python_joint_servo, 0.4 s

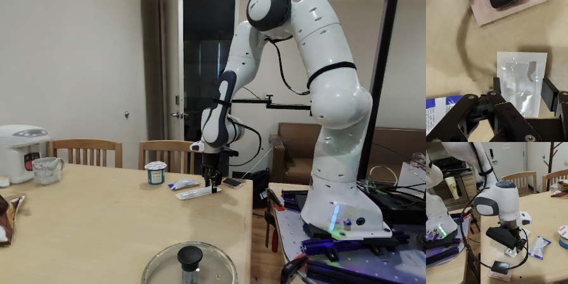R joints -33 25 1 -144 -3 169 -69, 385 -240 10, 0 -1 -100, -65 76 -1, 51. Camera 252 618 420, 14 -96 -23, -99 -15 2
arm.servo_j([-0.584, 0.440, 0.017, -2.505, -0.058, 2.956, -1.196])
arm.gripper.move(0.051)

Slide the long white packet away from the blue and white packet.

arm.gripper.move(0.070)
